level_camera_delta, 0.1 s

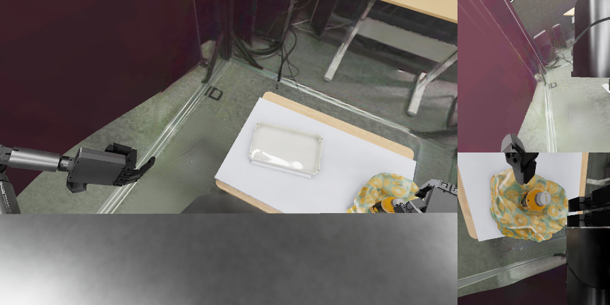R 608 727 111, 10 99 -4, -98 9 -15, 83, tips -105 -30 155, -149 -117 153, -129 -140 154, -52 -80 41, -35 -101 43. L -414 694 304, -29 34 89, 96 8 28, 163, tips -105 6 160, -200 183 118, -177 207 118, -47 84 40, -29 104 39. Base. Camera 949, 0 92 40, 100 0 0

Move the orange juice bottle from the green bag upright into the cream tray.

R500500500500500500498t500500500i500500500m500500500l500500500 L500500500500500500499t500500500i500500500m500500500r500500500l500500499 B507504508
